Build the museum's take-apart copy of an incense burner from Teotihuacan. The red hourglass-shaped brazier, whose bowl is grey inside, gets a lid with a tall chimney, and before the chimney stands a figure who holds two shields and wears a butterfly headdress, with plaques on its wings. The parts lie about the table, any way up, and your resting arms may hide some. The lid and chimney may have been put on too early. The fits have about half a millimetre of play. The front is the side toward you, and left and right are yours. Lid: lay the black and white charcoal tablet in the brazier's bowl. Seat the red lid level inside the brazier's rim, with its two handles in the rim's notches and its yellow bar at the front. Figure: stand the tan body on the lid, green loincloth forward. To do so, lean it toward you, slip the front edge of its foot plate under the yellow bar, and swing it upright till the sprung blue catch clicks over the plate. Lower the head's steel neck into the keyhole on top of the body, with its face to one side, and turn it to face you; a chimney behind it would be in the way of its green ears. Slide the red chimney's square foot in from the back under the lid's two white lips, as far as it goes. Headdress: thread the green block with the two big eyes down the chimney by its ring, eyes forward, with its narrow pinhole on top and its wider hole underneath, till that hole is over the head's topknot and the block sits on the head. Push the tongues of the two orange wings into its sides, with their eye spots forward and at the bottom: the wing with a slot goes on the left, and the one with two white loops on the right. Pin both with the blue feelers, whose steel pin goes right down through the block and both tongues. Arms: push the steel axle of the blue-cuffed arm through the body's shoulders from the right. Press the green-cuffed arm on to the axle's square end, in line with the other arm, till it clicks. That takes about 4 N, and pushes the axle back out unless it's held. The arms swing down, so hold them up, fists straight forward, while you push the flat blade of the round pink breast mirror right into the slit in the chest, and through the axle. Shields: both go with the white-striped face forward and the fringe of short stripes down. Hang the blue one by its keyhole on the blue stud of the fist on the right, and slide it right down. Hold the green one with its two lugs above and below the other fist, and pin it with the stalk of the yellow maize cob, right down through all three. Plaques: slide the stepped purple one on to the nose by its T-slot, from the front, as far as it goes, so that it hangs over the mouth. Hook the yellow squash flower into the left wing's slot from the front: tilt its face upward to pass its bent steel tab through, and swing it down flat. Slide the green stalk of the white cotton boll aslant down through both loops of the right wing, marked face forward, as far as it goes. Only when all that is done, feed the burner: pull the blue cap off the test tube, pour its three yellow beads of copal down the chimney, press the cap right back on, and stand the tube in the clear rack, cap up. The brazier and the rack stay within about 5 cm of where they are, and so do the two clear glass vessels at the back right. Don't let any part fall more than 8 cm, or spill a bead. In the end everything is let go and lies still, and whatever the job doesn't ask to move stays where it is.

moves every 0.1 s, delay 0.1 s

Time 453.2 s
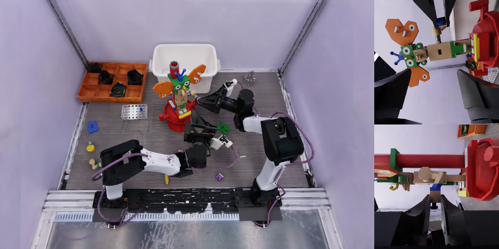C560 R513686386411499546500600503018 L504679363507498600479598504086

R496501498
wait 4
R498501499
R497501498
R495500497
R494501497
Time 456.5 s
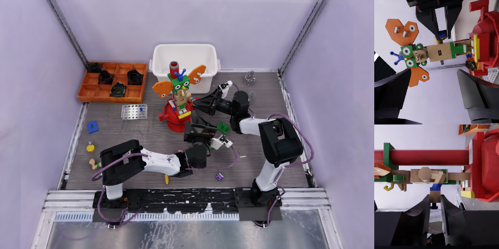C560 R508686383411499546500600502018 L504679363507498600479598504086

R503501501
R502501501
R502501501
R502501501
R502501501
R502501501
R502501501
R502501501
R502501501 L490512497498497497472
L480523493495495494472
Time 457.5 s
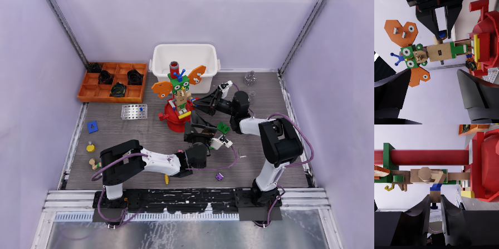C560 R508686383411499546500600502018 L504679363507498600479598504078

L463538486493493493480
L449549479491492493500
L439551485489494495500
L436548495488496495500
L433541516485496494500
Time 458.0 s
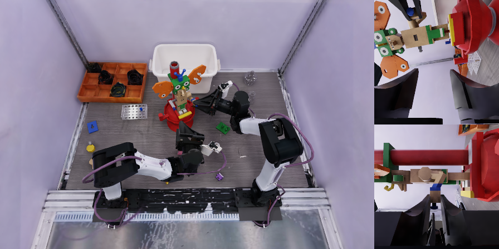C560 R509686383411499546500600502018 L489693358502508600484599493059

L432536534483495494500
L431531544480493491500
L431531542479494489500
L431535531477495487500
L429539523476496485500
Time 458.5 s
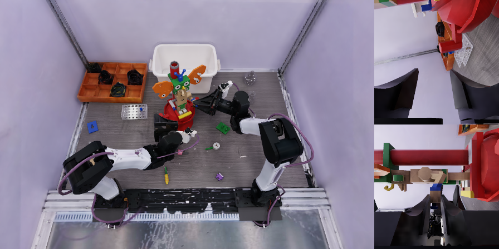C560 R509686383411499546500600502018 L460700375490526596500597474059

L428542509475495481500
L428543500475494477500
L431545485475492473500
L435546474476491469500
L444548459476489463500
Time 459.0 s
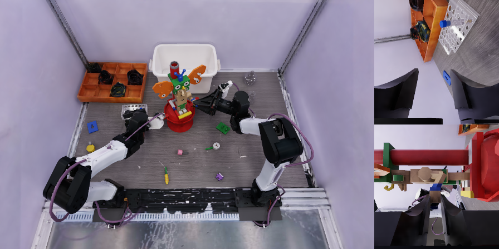C560 R509686383411499546500600502018 L428707379485549586531585456059

L451548448477487458500
L463543437481484452500
L473539430484482448500
L490532428490481445500
L504526430494480443500
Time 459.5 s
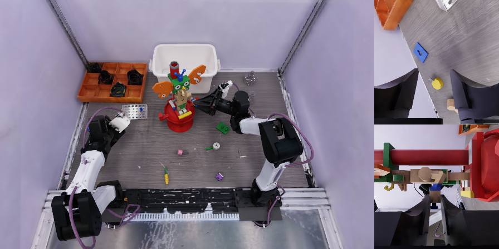C560 R509686383411499546500600502018 L402715360490566574578552465059

L510520437502477448500
L510516443507474453500
L496521446508470468500
L483527449507467481500
L487531460504474488500
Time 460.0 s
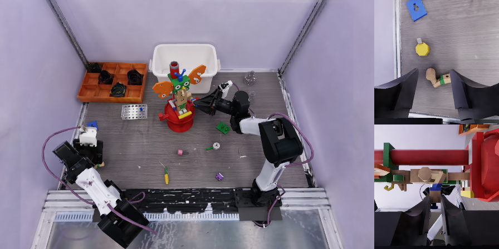C560 R509686383411499546500600502018 L392717337480562576598518511059

L495530472502482491500
L504521487502492492500
L509515497502499493500
L510512500502501493500
L511511501501501494500
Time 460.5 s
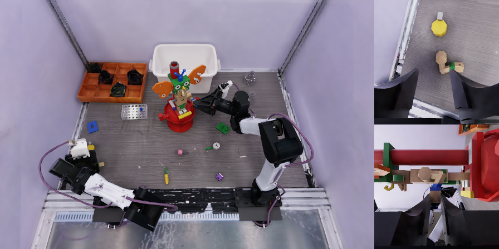C560 R509686383411499546500600502018 L388721330468561573595516527059

L510511501501501494500
L510511501501501494500
L509510500501501494500
L506506501501501495500
L504503501501501497500
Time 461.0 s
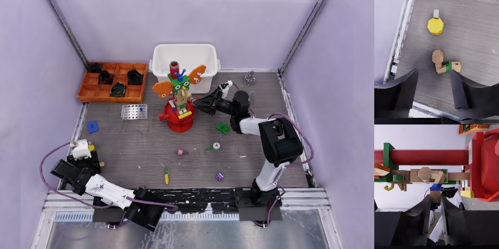C560 R509686383411499546500600502018 L390723330471561574596513527059

L502502500
hold
hold
hold
hold
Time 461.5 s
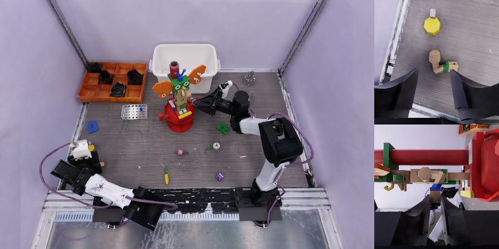C560 R509686383411499546500600502018 L391724330473561574596510526059

L498506505501501500490
L497512510502502501490
L497511511502502501492
L493507514502502503500
L488501515503501505500
L486502515503500505500
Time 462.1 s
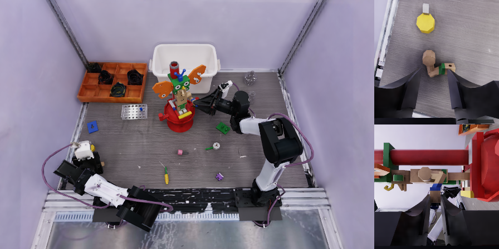C560 R509686383411499546500600502018 L392729333478562576597506524048

L487501510501499505500
L487501508500498506500
L488503506499497505500
L489505506499497505500
L489506503498496504500
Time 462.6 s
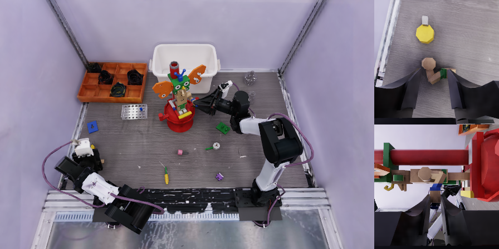C560 R509686383411499546500600502018 L391729337479559578597506522048

L489507502497496504500
L490509501497496504500
L491508500496497504500
L492508497496496503500
L493508495495496503500
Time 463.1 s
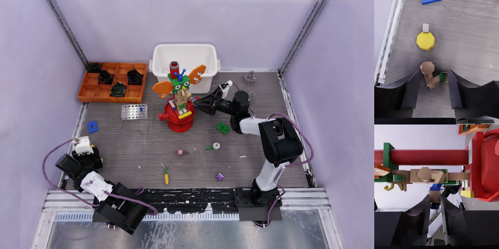C560 R509686383411499546500600502018 L390729340479556580597506522048

L493508494495496503500
L494508493495496503500
L494508493495496503500
L495508493495496502500
L495508493495497502500
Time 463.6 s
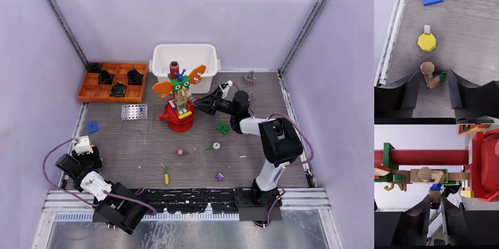C560 R509686383411499546500600502018 L389729340477556580597508522048

L497508493495497501500
L497508493495497500500
L498508493495497500500
L498508493495497500500
L498508492495497500500
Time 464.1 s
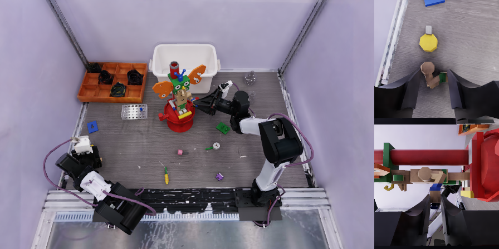C560 R509686383411499546500600502018 L389729340476556580597509523048

L500504486495497500500
L501500480495496500500
L505494472495497499500
L510490466495498498500
L514487471496501497500
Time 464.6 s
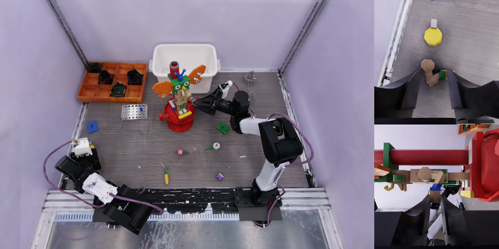C560 R509686383411499546500600502018 L387729334469558575595512529048

L516482480499505497500
L514477496503508499500
L509476505506509501500
L506477510507508502500
L502477512508508503500
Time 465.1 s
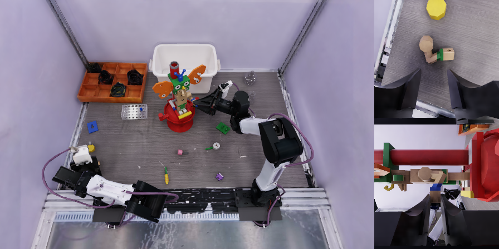C560 R509686383411499546500600502018 L391731325472566570595509530048

L499475513508507504500
L497474513508506505500
L497477512508505504500
L500485509506504502500
L502493506504503501500
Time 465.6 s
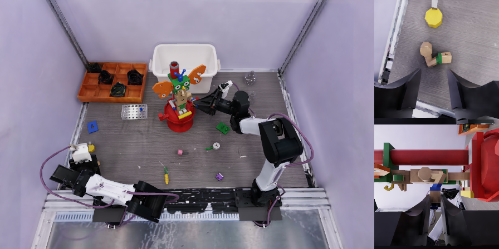C560 R509686383411499546500600502018 L391725328473561574596511526048

L501497503
hold
hold
hold
hold
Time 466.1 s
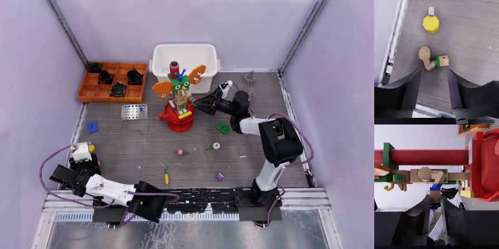C560 R509686383411499546500600502018 L391724329474560576596510524048

L492504504500496500494
L485508510499493499494
L479512513499490499495
L478517513499489498500
L478518509499487499500
L482514504499488501500
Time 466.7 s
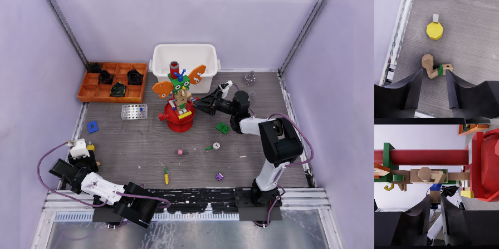C560 R509686383411499546500600502018 L387726333473560575596508528042

L486511505499491502500
L489512504499493502500
L492514504499495501500
L494515503499495500500
L495516503499495499500
